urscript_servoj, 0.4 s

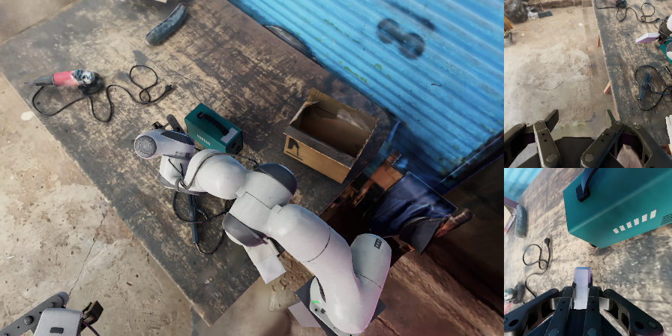R joints 24 54 -15 -74 -30 149 134, 844 -139 120, 51 -32 -80, -85 -3 -52, 20. L joints 5 -65 4 -162 1 125 8, 348 330 401, 48 0 -88, 0 -100 0, 85. Camera 86 7 1222, 35 -27 -90, -60 -80 0
servoj([0.4204, 0.9491, -0.2610, -1.2895, -0.5162, 2.5965, 2.3336]) # right
rq_move(196) # right
servoj([0.0947, -1.1299, 0.0783, -2.8325, 0.0146, 2.1853, 0.1411]) # left
rq_move(8) # left

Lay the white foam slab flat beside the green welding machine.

servoj([0.4166, 0.9390, -0.2534, -1.3035, -0.5179, 2.5958, 2.3300]) # right
rq_move(255) # right
rq_move(9) # left
